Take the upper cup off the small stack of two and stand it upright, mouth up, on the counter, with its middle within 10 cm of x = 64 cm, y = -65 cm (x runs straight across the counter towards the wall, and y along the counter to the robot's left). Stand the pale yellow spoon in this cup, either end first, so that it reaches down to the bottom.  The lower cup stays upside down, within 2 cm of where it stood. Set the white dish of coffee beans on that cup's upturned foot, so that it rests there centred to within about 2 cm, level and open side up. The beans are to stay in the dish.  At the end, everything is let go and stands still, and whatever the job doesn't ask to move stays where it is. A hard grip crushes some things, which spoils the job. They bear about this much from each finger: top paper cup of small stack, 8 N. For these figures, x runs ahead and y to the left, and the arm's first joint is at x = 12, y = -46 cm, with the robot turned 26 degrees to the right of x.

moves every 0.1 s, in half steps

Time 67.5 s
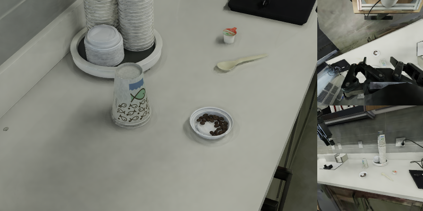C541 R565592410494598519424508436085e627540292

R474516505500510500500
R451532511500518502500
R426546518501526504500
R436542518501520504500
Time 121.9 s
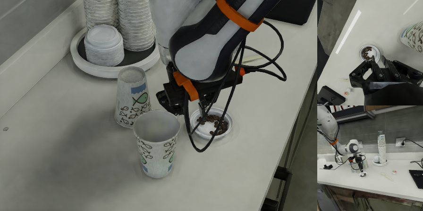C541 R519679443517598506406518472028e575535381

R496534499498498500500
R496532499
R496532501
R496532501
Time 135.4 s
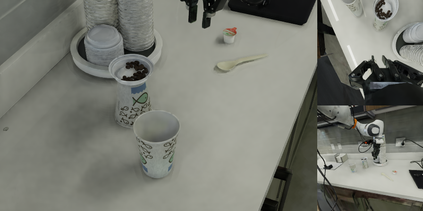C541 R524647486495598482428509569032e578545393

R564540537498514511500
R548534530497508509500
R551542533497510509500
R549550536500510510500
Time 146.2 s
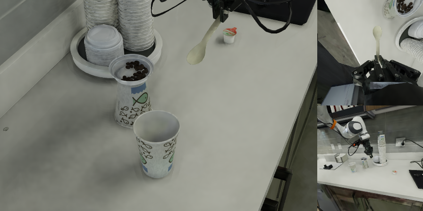C541 R532635474514597522421498561011e580525364

R488458423523488484490
R486458421525486483490
R478458414529484481490
R471462406531482482490
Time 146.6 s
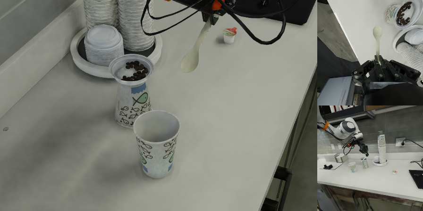C541 R525631465519593533416498554011e581523357

R470464402533480482490
R472468403534480484490
R475472405534482484490
R475476409536482483490
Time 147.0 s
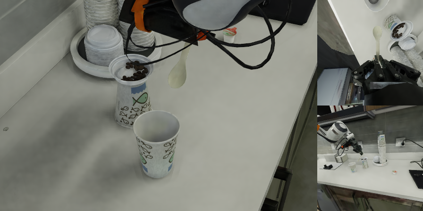C541 R516628452521586547410497544011e582521349

R476478413536482483490
R476478415536482483490
R481476416536482483490
R484474424536484483490
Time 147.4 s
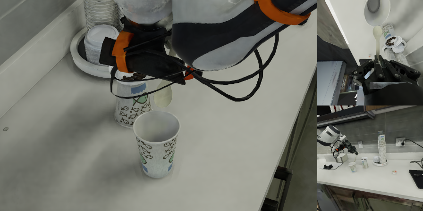C541 R507629440519578560406497533011e582520344

R498472445530490486490
R504472457528492487490
R508470466526494487490
R509472470526494489490
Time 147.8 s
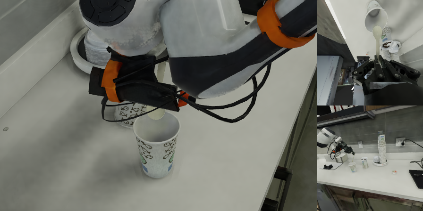C541 R502628432519571568404499527011e582520341

R509472474525494489490
R510474478523496492490
R514474485521496492490
R514474487519498492490
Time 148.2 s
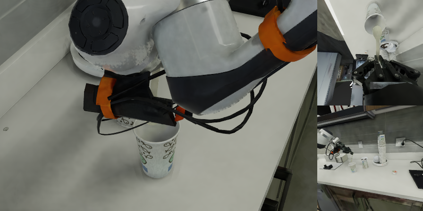C541 R500628428518567572403500524011e581520340

R516474489519498492490
R514476489519498494490
R515476491519498494490
R517478495517498495490
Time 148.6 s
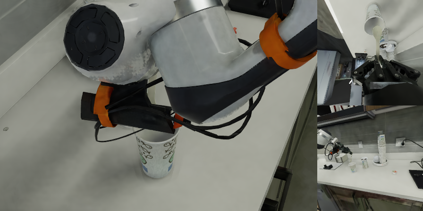C541 R498627425517565574402501522011e581520339

R520478500515500495490
R523478504513502496490
R523478506513502496490
R523478506513502496490
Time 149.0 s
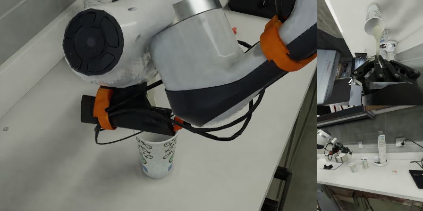C541 R498627425517564575402501522011e581520339

R521478506514502498490
R519480505512500498490
R514484501508500499490
R512488500
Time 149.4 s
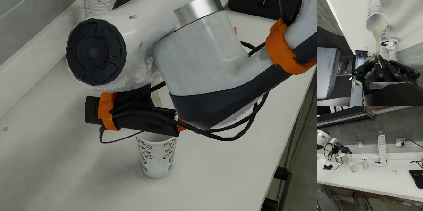C541 R500625425519560578403501522011e582520338

R506492501
R502496502
hold
R498504502
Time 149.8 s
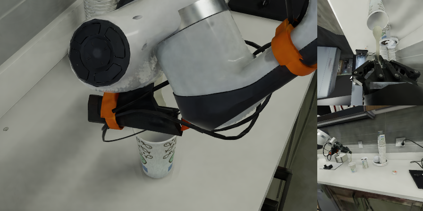C541 R501624425519559578403501522011e583520337

R498504502
R498504500
R496504501
R496504501
R496504501
R496504501
R496504501
R496504501
R496504501
R496504501
R496504501
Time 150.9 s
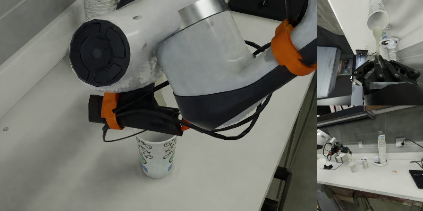C541 R501624425519560578403501523011e583520337

R496502501
R496500501
R496500501
R496500501
R492524501
R491550504
R491572504
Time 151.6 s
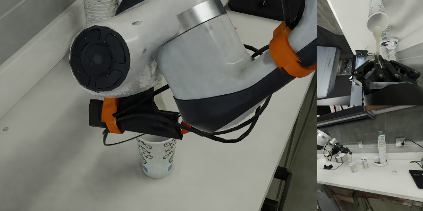C541 R501627425519559578402502522011e581520339

R491588504
R492592501
R494592501
R494564501
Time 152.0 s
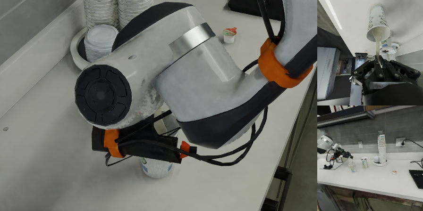C541 R501640425519560578402502521011e575522346

R494556503
R494546503
R496544503
R499534504
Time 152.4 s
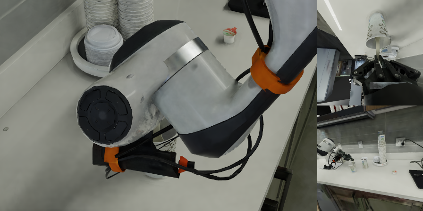C541 R500648425518561577402502521011e571524351

R501530504
R503524506
R505520505
R507514505
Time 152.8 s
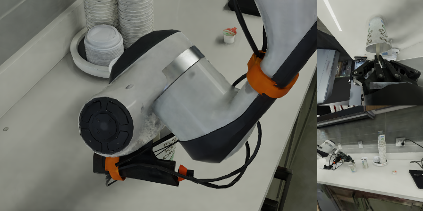C541 R500652425518561577402502521011e569525354

R507512505
R507512505
R507514505
R507512505
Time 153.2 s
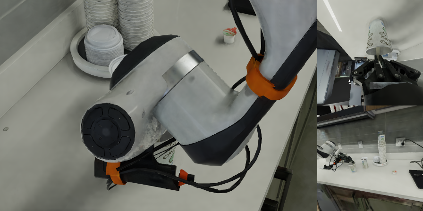C541 R500655425517562577402502521011e567526355

R507508505
R507502507
R505496507506504501490
R505494507506504501490
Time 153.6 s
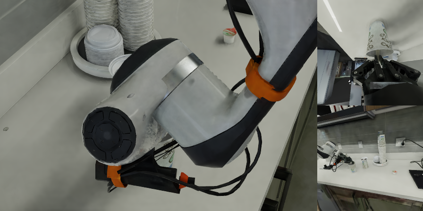C541 R500656425517562577402501521011e567527356

R505494507506502499490
R505494505
R505494505
R502496502
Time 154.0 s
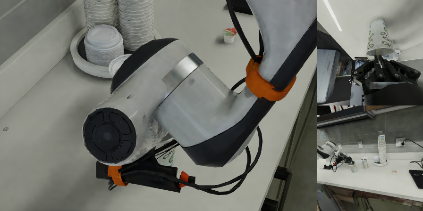C541 R501656425518560578402501522011e567527356

hold
hold
hold
hold
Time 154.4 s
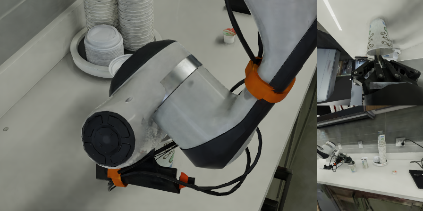C541 R501655425518560578402501522011e566527356

hold
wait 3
R500500500498500500524
R500500500498500500524
R500500500498500500523
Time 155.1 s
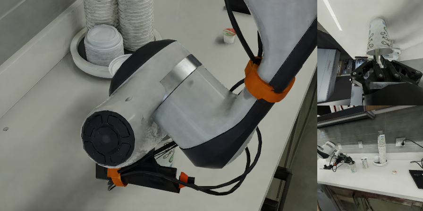C541 R501655425519560578402501522023e566527356

R500500500498500500515
R502502498498500500507
R502502498
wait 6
R497484482
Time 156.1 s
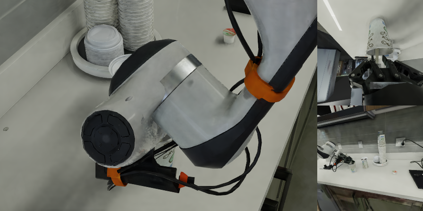C541 R501655425518560578402501522034e567527356

R494466467
R491446451
R487430441
R491408437504500499540
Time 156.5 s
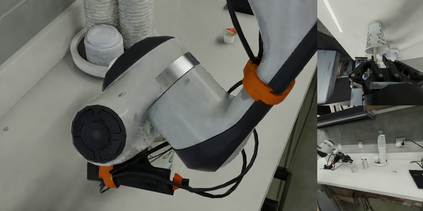C541 R498651420518562576402501522035e569525352

R496394436506500499540
R505378436506500497540
R511366437507502495539
R518396454507502495532
